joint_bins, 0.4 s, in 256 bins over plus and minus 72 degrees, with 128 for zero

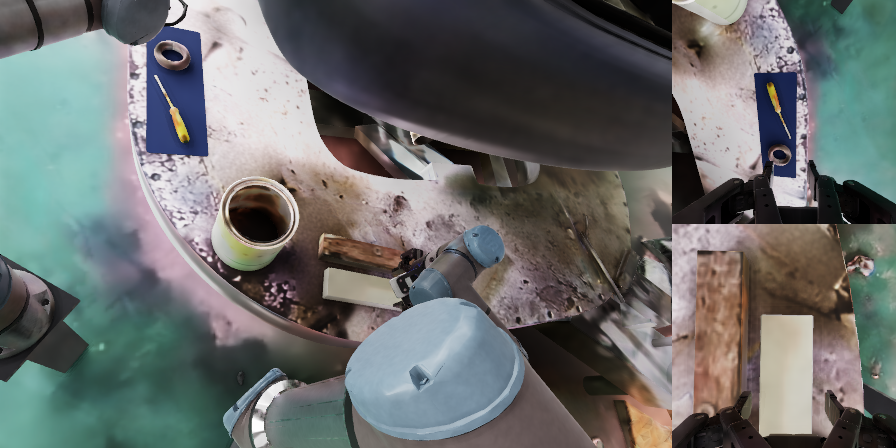R joints 69 -85 128 -133 -90 -134, 445 -332 66, 0 0 -100, -92 -40 0, 81. L joints 82 -104 111 -116 -82 -43, 485 407 322, 34 9 -94, -57 81 -13, 40. Camera -5 -4 847, 54 -13 -83, 41 -82 39

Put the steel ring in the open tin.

128 128 128 128 128 128 236 137 159 110 128 123 95 117
